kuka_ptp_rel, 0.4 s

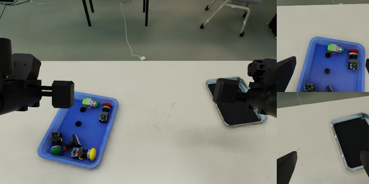R joints -5 72 73 -44 -2 4, 355 -271 258, 72 -2 -69, -10 -99 -7, 77. L joints 0 75 80 -53 1 3, 351 247 267, 67 -2 -74, -5 -100 -2, 86. Camera 69 7 649, 58 0 -81, 0 -100 0

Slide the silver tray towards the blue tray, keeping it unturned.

R: PTP_REL {A1 -15.68, A2 10.94, A3 -0.56, A4 -2.75, A5 -9.06, A6 19.99}
R: GRIP(48.3)
L: PTP_REL {A1 1.02, A2 14.13, A3 16.47, A4 -20.86, A5 2.06, A6 7.88}
L: GRIP(86.0)
